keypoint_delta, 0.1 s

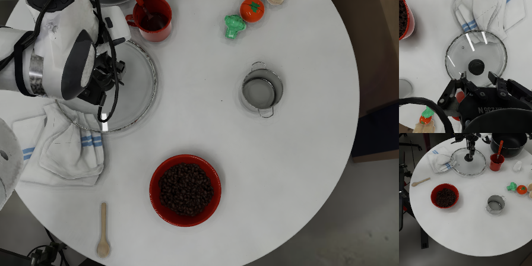R -211 882 244, -2 100 -7, -92 1 38, 64. Camera 979, 1 99 12, 100 -1 0

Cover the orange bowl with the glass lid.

R498499505489502497498499494
